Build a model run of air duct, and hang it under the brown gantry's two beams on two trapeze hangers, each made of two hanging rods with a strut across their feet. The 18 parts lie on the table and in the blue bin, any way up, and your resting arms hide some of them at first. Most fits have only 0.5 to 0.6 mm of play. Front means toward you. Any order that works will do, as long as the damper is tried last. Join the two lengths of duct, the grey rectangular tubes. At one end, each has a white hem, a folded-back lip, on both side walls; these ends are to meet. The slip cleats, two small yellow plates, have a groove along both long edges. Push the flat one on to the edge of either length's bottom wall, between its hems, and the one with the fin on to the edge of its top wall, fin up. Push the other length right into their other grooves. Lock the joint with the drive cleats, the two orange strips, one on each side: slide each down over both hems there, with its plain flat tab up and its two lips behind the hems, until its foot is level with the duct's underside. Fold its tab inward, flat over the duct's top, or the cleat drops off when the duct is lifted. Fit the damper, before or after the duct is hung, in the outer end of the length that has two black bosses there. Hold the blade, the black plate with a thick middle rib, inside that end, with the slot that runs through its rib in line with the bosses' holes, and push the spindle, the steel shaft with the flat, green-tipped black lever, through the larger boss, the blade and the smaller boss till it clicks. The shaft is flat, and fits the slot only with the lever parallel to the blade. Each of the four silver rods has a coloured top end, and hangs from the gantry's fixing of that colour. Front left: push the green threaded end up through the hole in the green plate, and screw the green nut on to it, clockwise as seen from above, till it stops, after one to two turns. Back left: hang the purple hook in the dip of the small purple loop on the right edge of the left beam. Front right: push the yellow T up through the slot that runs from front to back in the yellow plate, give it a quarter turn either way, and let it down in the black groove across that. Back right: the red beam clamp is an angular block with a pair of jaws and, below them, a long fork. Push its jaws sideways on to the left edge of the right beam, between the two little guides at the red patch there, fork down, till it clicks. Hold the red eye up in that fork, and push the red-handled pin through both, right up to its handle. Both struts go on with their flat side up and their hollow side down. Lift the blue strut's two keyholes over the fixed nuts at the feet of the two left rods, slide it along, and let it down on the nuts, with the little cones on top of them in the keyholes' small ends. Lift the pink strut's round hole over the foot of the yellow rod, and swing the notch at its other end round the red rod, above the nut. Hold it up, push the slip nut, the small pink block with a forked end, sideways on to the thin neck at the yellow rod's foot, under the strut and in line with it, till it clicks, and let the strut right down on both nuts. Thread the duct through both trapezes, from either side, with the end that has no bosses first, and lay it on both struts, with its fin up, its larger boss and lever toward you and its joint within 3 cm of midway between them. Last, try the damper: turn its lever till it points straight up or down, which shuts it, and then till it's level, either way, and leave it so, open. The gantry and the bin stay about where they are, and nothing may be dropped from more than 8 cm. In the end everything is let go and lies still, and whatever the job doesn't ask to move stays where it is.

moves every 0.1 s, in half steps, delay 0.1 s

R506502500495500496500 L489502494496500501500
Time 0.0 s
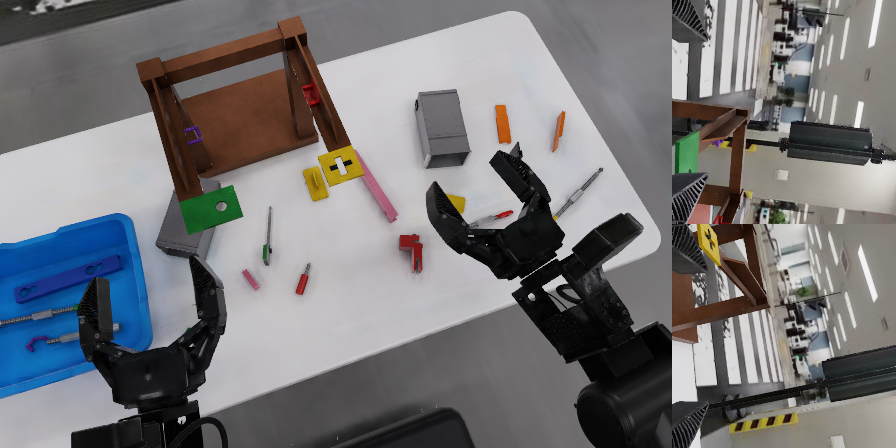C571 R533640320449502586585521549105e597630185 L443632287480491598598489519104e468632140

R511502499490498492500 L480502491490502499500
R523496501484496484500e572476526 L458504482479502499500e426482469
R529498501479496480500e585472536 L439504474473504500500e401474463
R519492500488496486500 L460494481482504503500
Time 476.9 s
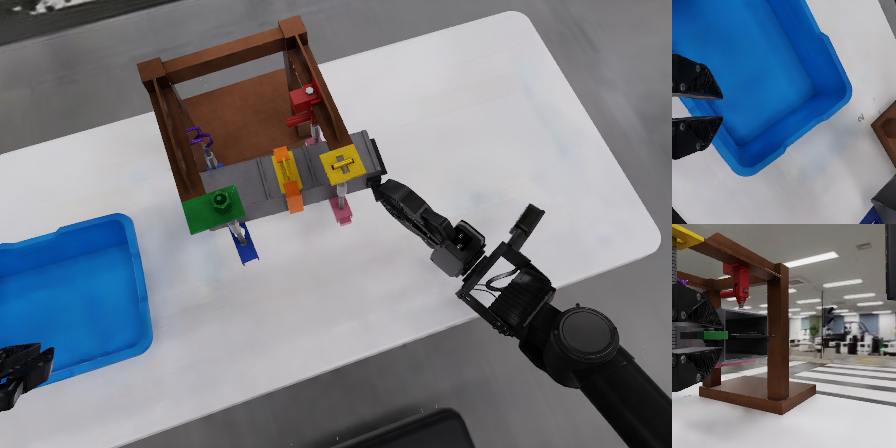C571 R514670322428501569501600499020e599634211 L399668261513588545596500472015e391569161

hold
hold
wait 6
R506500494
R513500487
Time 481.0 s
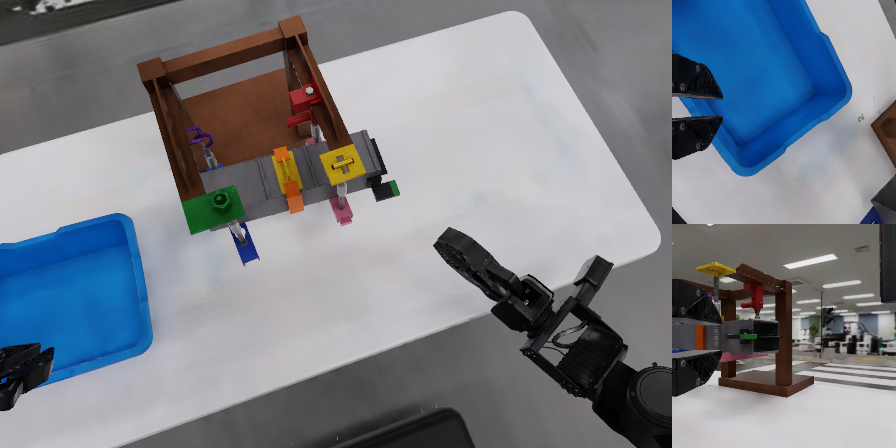C571 R535670302428501569501600499024e615624194 L399668261513588545596500472015e391569161

done
